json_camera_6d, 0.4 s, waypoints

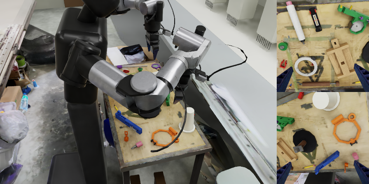R 158 4 1052, -4 62 79, -3 79 -62, 103. L 80 -222 1397, 7 78 62, 25 59 -77, 103. Camera 905, 0 -79 -62
{"right": {"position": [0.158, 0.004, 1.052], "rotation": [0.999, 0.046, 0.014, -0.027, 0.787, -0.617], "gripper": 0.103}, "left": {"position": [0.080, -0.222, 1.397], "rotation": [0.966, -0.207, 0.153, 0.248, 0.587, -0.770], "gripper": 0.103}}

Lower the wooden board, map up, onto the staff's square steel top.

{"right": {"position": [0.141, 0.020, 0.981], "rotation": [0.954, 0.295, -0.051, -0.298, 0.921, -0.252], "gripper": 0.103}, "left": {"position": [0.022, -0.110, 1.406], "rotation": [0.902, -0.285, 0.324, 0.431, 0.555, -0.712], "gripper": 0.103}}
